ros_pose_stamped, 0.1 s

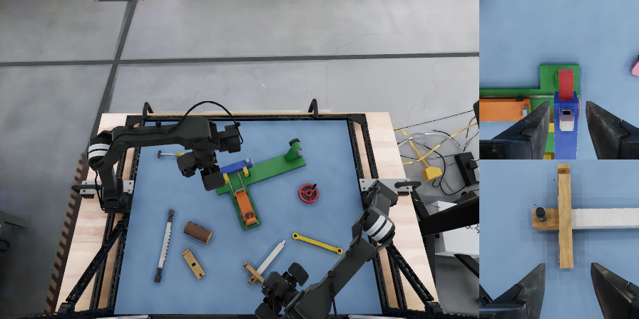R -287 -77 56, 30 40 -87, 73 -68 -6, 34. L 65 117 166, 0 0 -100, 94 33 0, 26. Camera -301 10 1031, 42 1 -91, 0 -100 -1
right_pose: {position: {x: -0.2865, y: -0.0769, z: 0.0565}, orientation: {x: -0.888, y: -0.380, z: -0.225, w: 0.129}}
right_gripper: {position: 0.0337}
left_pose: {position: {x: 0.0654, y: 0.1173, z: 0.1663}, orientation: {x: -0.580, y: -0.815, z: 0.000, w: 0.001}}
left_gripper: {position: 0.0262}

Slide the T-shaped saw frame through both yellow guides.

right_pose: {position: {x: -0.2824, y: -0.0710, z: 0.0450}, orientation: {x: -0.887, y: -0.381, z: -0.227, w: 0.128}}
right_gripper: {position: 0.0250}
left_pose: {position: {x: 0.0655, y: 0.1173, z: 0.1664}, orientation: {x: -0.580, y: -0.815, z: 0.000, w: 0.001}}
left_gripper: {position: 0.0268}
